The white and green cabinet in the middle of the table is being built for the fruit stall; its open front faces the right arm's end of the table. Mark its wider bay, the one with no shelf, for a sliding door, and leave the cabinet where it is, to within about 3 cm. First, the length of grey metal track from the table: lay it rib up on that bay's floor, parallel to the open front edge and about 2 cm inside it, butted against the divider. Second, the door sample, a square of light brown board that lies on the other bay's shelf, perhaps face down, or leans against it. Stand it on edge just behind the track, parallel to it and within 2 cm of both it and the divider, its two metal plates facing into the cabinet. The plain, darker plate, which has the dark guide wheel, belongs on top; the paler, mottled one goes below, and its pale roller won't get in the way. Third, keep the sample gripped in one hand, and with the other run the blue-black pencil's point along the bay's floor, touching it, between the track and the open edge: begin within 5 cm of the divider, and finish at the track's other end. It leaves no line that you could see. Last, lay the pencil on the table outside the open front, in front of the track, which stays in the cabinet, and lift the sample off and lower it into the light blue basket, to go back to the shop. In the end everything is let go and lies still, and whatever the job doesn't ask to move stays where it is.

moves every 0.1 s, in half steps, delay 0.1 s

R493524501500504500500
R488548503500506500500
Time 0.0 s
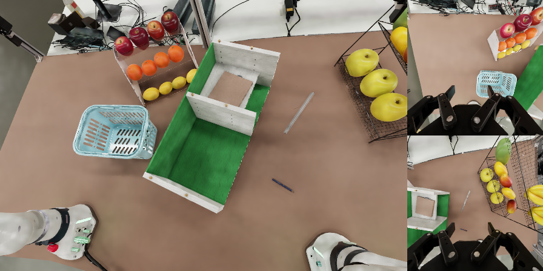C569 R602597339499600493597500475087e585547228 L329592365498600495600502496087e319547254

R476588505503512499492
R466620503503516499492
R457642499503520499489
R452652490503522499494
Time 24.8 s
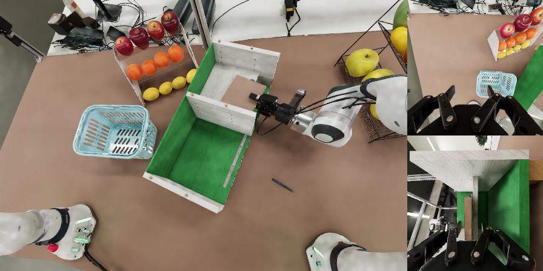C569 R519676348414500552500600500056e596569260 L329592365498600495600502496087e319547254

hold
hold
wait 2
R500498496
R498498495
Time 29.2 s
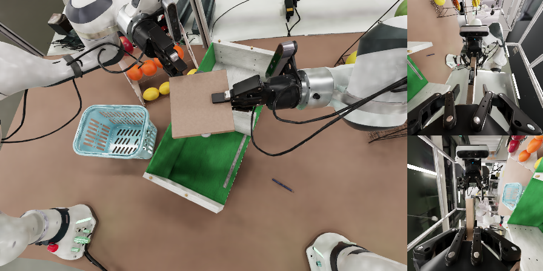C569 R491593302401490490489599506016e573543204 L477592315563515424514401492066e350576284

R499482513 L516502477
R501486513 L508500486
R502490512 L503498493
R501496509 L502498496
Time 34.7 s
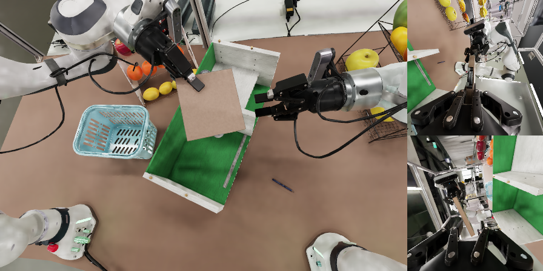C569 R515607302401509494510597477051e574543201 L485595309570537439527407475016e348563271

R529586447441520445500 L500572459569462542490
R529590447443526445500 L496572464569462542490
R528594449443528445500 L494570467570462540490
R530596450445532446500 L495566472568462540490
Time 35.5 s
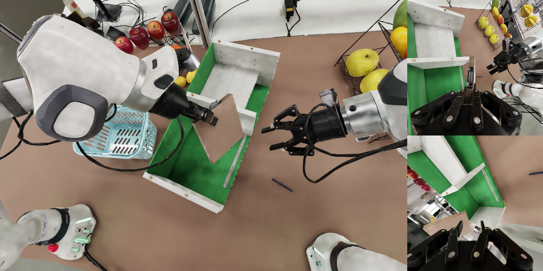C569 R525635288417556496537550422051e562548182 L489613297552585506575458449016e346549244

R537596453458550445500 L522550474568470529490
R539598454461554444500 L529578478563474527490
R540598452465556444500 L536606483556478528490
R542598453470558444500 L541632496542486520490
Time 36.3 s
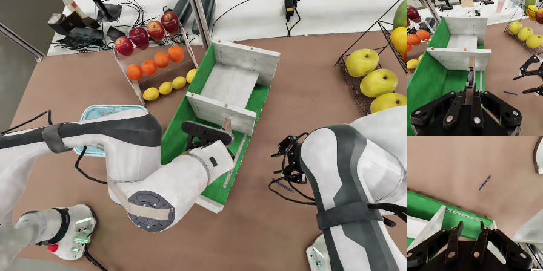C569 R535664275455589500499499400046e546563163 L490646291521582553593500463016e362557241

R542592457488566447500e453606415 L552594511510510498490
R541594461492564447495 L555578508508512497490
R538598462493564449500 L555568504508512497490
R532608470496554459500 L553552503508514497490
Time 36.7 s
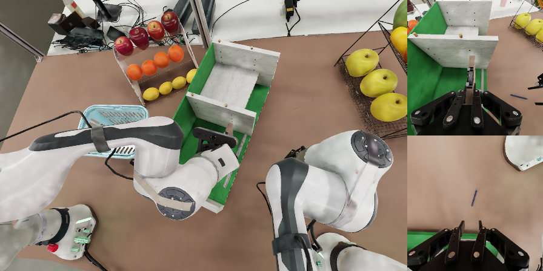C569 R542680266485599500461494408039e539575154 L492663293519582553594501465016e369563245

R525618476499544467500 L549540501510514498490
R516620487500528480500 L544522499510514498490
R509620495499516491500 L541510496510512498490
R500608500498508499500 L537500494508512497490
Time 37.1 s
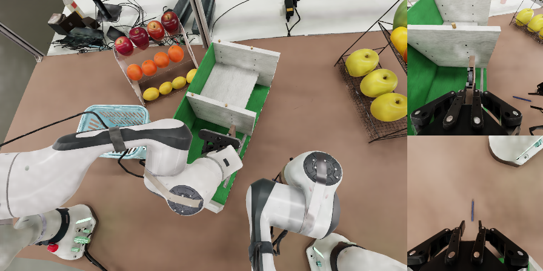C569 R545695263501600502446502416039e534581153 L494668294519582554593501464016e372566246

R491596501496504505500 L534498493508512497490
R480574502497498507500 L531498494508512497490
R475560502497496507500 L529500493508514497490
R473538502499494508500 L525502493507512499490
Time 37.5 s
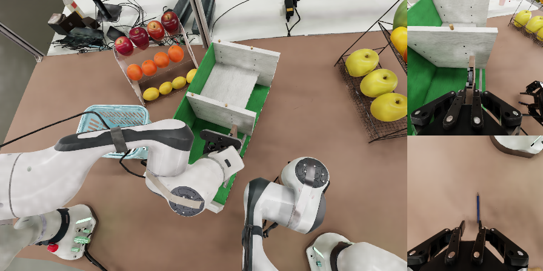C569 R548708263503600501441503419039e527582160 L496668294521581554593501463016e373567246

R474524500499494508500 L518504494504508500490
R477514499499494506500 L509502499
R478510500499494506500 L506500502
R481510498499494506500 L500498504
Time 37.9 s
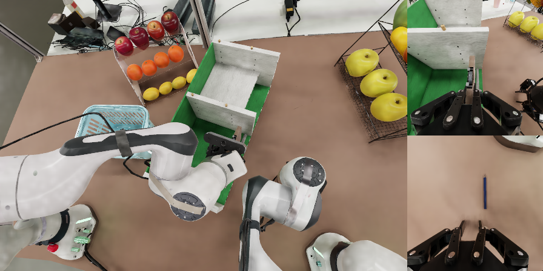C569 R547710264503600501441502419039e525582164 L498668293524580555591501459016e374568245

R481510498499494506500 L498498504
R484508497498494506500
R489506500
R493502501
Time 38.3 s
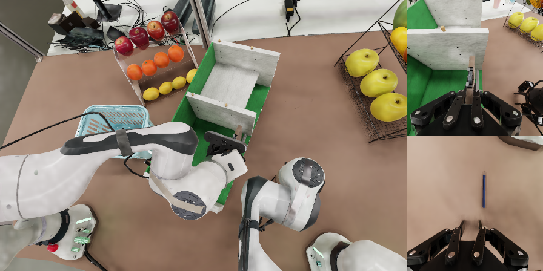C569 R545711263500600500443500418039e525581165 L499668294524580556591501459016e375568245

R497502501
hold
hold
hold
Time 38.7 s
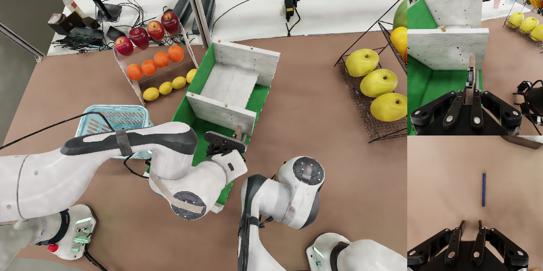C569 R544712263499600500444499417039e524580166 L499668294524580556591501459016e375568246

hold
R507486494502500496500 L501496507
R509472489500500496500 L506494516
R521470466496500490500 L510496522
R535472443491502485500 L511500524
R546482422486504481500 L510510517
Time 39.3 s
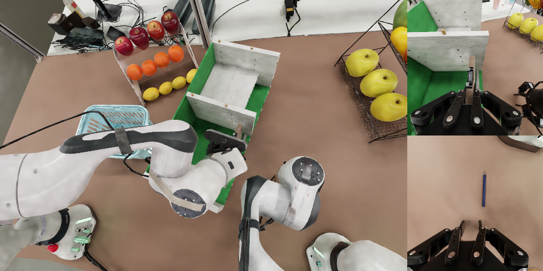C569 R545710263501600500445500416039e526579164 L499667295524579556591501459016e375568246

R552486409483504478500 L509518510
R551492415485504479500 L509518504
R547494424487506479500 L508514501
R538502447491506485500 L507508503
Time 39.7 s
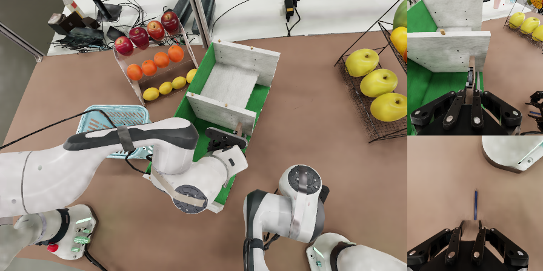C569 R551709250511599493446500416039e532578157 L499669297524580556591502459016e375569247

R530510465494506489500 L507504503
R525508478495506491500 L507504503
R518506484496506494500 L507504503
R514502488498506495500e499516487 L506504502
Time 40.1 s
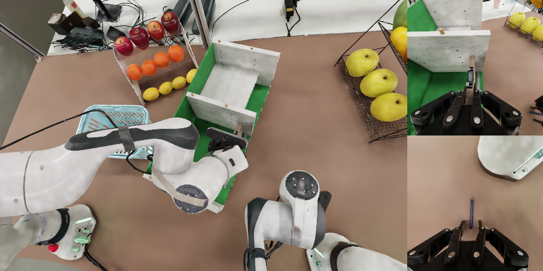C569 R553711247514599491446500416039e534579154 L500669297524580556591502459016e375570247

R510500491499506497500e499516487 L504504502
R510498491499508497500
R509498493499508497500
R511498494499506497500
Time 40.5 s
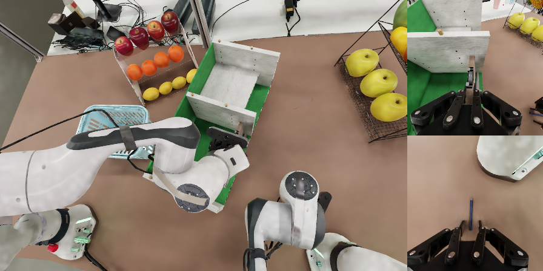C569 R553711246514598490445500416039e534579154 L500669298524579556591501459016e376570247

R508496497
R506496501 L499504497
L499504497
hold
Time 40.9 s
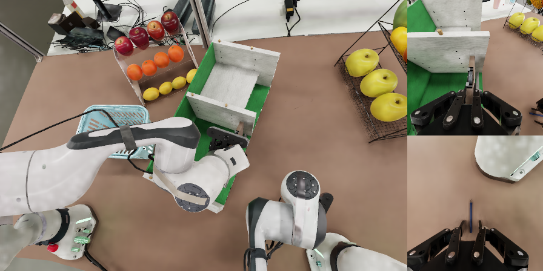C569 R555711246515598489443500418039e534580153 L500669298524580556591501459016e376570247

hold
L499502497
hold
L499502497
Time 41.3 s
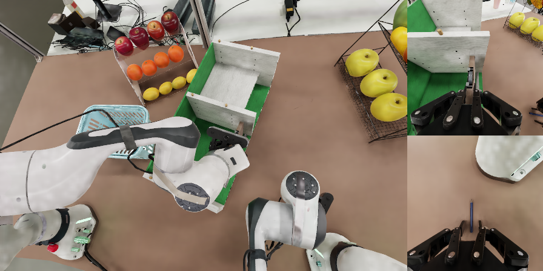C569 R555711246516598490443500418039e534581153 L500669298524580556591501459016e376570247

L499502497
L499502497
hold
R498506499500500500488 L499506497
R497514501500500500488 L499508497
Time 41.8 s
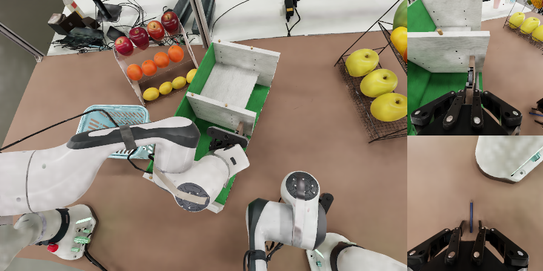C569 R555711246516598490444501417037e534581152 L500669298524580555591501459016e376570247

R497514501500500500486 L499508497
R498512499500500500495 L499508497
R499510502 L499508497
R500510504 L499508497
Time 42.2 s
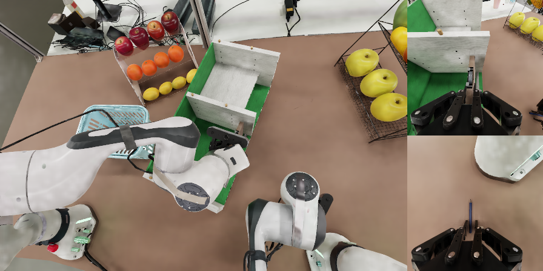C569 R555711246515598490443500418021e534581152 L500669298524580555591501459016e376570247

R501508503 L499508497
R501508503 L499508497
R501508503 L499508497
R501508503 L499506497
R501508503 L499506497
R501508503 L499506497
R501508503500500500479 L499506497
R501508503500500500479 L499506497
R499508502498500499482 L499506497
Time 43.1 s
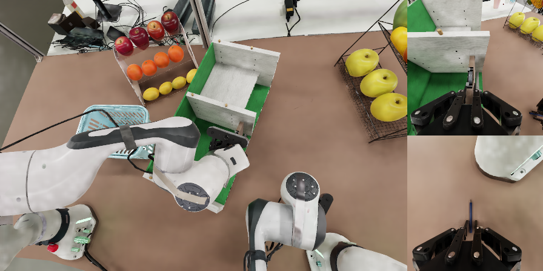C569 R555711246515598490443501418014e534581152 L500669298524580555591501459016e376570247

R496508498498498499492 L499506497
R495508496497498501495 L499506497
R495508496497498501495 L499506497
R495508496497498501495 L499506497
R495508496 L499506497
R495508496 L499506497
R495508496 L499506497
R495508496 L499506497
R493492506 L499506497
R490474513499496502495 L499506497
R492464534501486507495 L499506497
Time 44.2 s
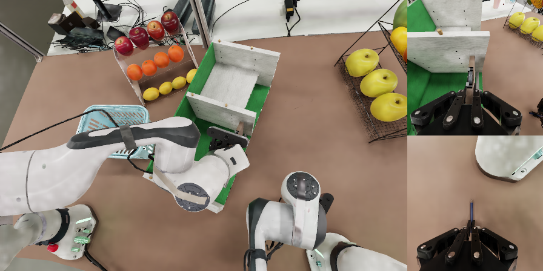C569 R555711247515598491443501418006e534581153 L500669298524580555591501459016e376570247

R495456552503476512495 L499506497
R499450580509462519495 L499506497
R506444603514452523495e467484551 L499506497
R506440613518442529495 L499506497
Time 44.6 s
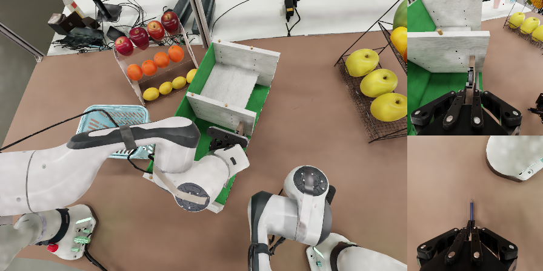C569 R554706254509599495452500412006e533580155 L501669298524580555591501459016e376570247

R498440617522434535495 L499506497
R481444601522430540495 L499506497
R467448582523428542495 L499506497
R457452564523428542495 L499506497
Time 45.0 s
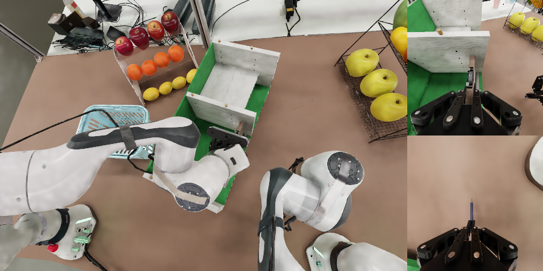C569 R554698269493600506482504402006e529576163 L501669298524580555591501459016e376570247

R451456553522426544495 L499506497
R449458548522426544495 L499506497
R449456548520426545495 L499506497
R448454550522428546495 L499506497
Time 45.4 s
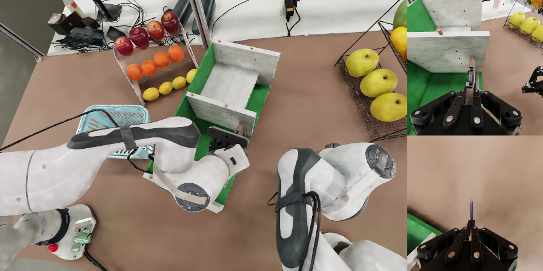C569 R549692277471595510517516403006e532568172 L501669298524580555591501459016e376570247

R449452554522428546495 L499506497
R451452553522428546495 L499506497
R454452552522426546495 L499506497
R455450550521426548495e632412660 L499506497
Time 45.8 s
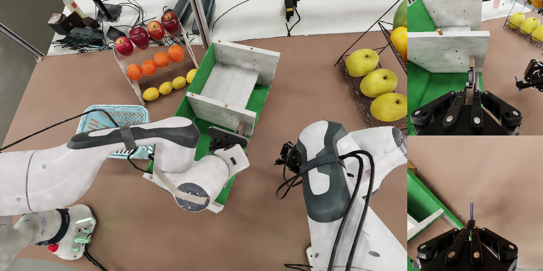C569 R541686284450586506545532417006e537558188 L501669298524580555591501459016e376570247

R455450550521428548495e660418661 L499506497
R442458549519434547495 L499506497
R431466545516440544495 L499506497
R411488536512456533495 L499506497
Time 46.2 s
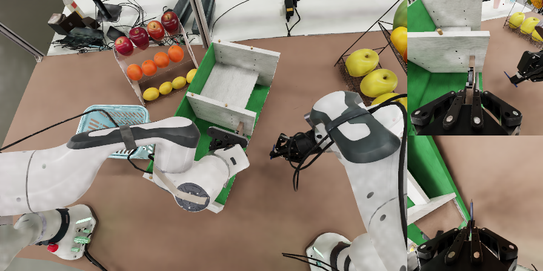C569 R535681289434575493562549439006e553549207 L501669298524580555591501459016e376570247

R395508532510472524495 L499506497
R397522522509482515495 L499506497
R405526514506490511495 L499506497
R432524512502494510495 L499506497
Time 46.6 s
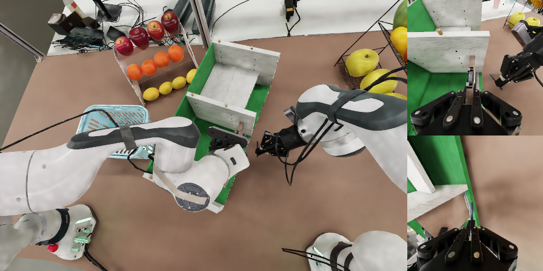C569 R519683292429569486566558452006e576546223 L501669298524580555591501459016e376570247

R451524512499498508495 L499506497
R473516512498500506495 L499506497
R489510515 L499506497
R498506514 L499506497
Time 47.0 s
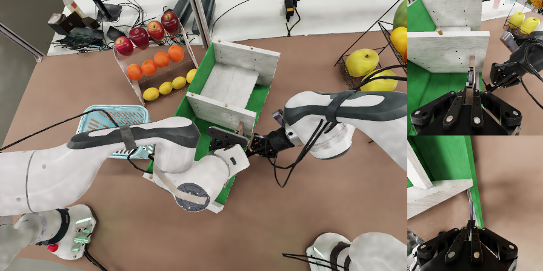C569 R513685292427566485564560453006e589548231 L501669298524580555591501459016e376570247

R505506515 L499506497
R505506513 L498506499
R506506511 L498506499
R504504510 L499506497
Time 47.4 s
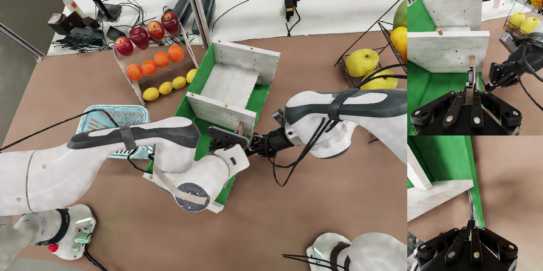C569 R513686293426566485563561452006e592549233 L501669298524580555591501459016e376570247

R503502508 L499506497
R503500503 L499506497
L498506499
L498506499
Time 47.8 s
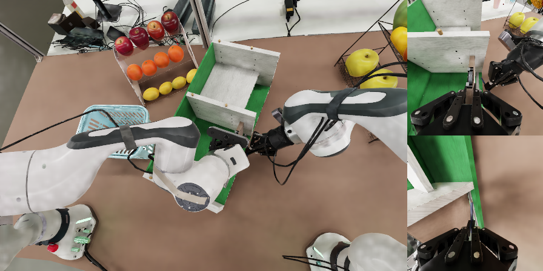C569 R513686294427567485564560452006e593550234 L501669298524580555591501459016e376570247

L498506499
L498506499
R498510499 L498506499
R498518499 L498506499
R496526500 L498506499
R491528501 L498506499
R491520501 L498506499
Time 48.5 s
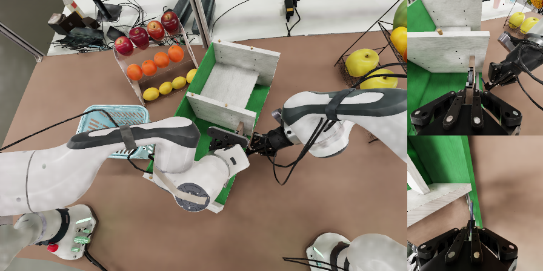C569 R514689294428568486565559452006e594551236 L501669298524580555591501459016e376570247

R490510502 L498506499
R495506502 L498506499
R497506501 L498506499
R495506487 L498506499
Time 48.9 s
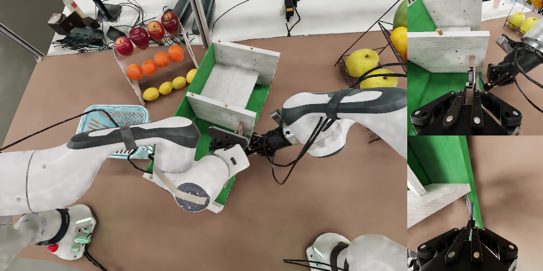C569 R513690294427566485564560452006e597552239 L501669298524580555591501459016e376570247

R489506476 L498506499
R484506465 L498506499
R481506453 L498506499
R479506443 L498506499
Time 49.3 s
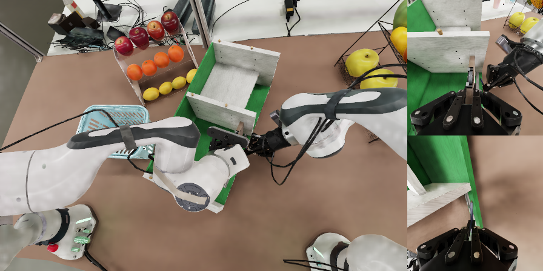C569 R511690293427566485564560451006e596552239 L501669298524580555591501459016e376570247

R484506441 L498506499
R490506441 L498506499
R496506444503498499495 L498506499
R497506445 L498506499
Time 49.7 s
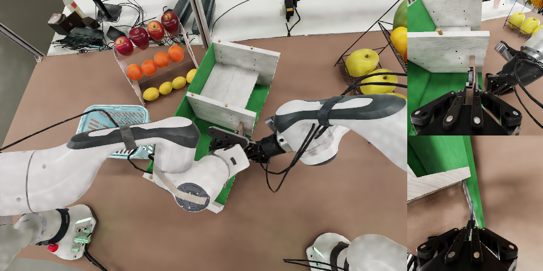C569 R506690287426565485563560451006e595552238 L501669298524580555591501459016e376570247

R499506445505496498495 L498506499
R499506447505496498495 L498506499
R500506450505496498495 L498506499
R501506452505496498495 L498506499
